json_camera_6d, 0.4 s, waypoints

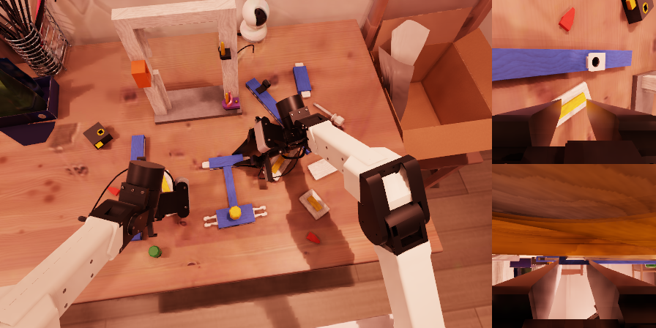R -20 -13 806, -85 32 42, 14 91 -40, 28. L -220 60 737, -15 -14 98, -5 -99 -15, 31. Camera 752, 0 -40 -91
{"right": {"position": [-0.020, -0.013, 0.806], "rotation": [0.505, 0.278, 0.817, 0.142, 0.907, -0.396], "gripper": 0.028}, "left": {"position": [-0.220, 0.060, 0.737], "rotation": [-0.988, 0.073, -0.137, -0.052, -0.987, -0.150], "gripper": 0.031}}

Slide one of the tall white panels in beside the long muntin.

{"right": {"position": [-0.016, -0.012, 0.813], "rotation": [0.530, 0.283, 0.799, 0.124, 0.907, -0.403], "gripper": 0.000}, "left": {"position": [-0.208, 0.063, 0.732], "rotation": [-0.950, -0.251, -0.186, 0.268, -0.961, -0.072], "gripper": 0.030}}
